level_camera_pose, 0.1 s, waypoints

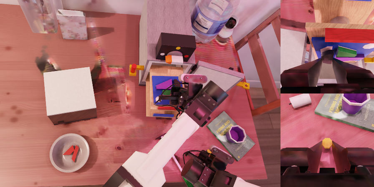R 370 803 122, 35 71 61, 87 0 -50, 19. L 235 682 317, -3 72 69, -100 1 -4, 20. Camera 847, 14 91 39, 99 -15 0
R593701281535571561587500450019 L559671329497572569400501496020

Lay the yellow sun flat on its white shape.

R593699281535571561587500450010 L559670329497572569400501495009
